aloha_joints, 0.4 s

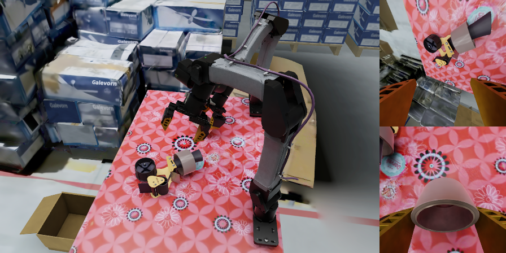R joints 49 80 36 -15 8 14, 223 -88 58, 45 29 -85, 54 -84 -1, 90. L joints -39 90 84 -75 -25 48, 282 174 207, 38 24 -89, -92 -4 -40, 92. Camera 156 837 788, 11 -76 -64, -99 -14 0
[-0.682, 1.568, 1.463, -1.305, -0.441, 0.841, 0.99, 0.853, 1.390, 0.623, -0.256, 0.146, 0.251, 0.96]

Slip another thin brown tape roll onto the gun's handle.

[-0.576, 1.472, 1.551, -1.391, -0.349, 0.595, 1.00, 1.132, 1.508, 0.451, 0.457, 0.453, 0.343, 0.85]
